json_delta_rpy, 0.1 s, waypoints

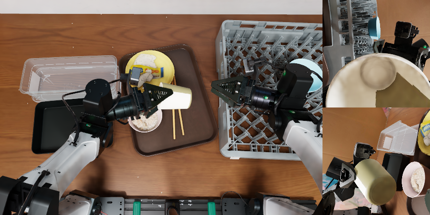R 321 -111 225, 30 95 -13, 25 -21 -94, 90. L 300 27 209, 31 -94 -14, -7 -17 98, 73. Camera 62 37 789, 34 0 -94, 1 -100 0

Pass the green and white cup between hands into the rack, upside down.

{"right": {"position": {"x": -15.7, "y": 24.1, "z": 3.8}, "rotation": {"roll": 9.3, "pitch": 14.2, "yaw": -0.2}, "grip": 0.97}, "left": {"position": {"x": -2.8, "y": 11.2, "z": 16.2}, "rotation": {"roll": -6.5, "pitch": 3.5, "yaw": 1.8}, "grip": 0.35}}
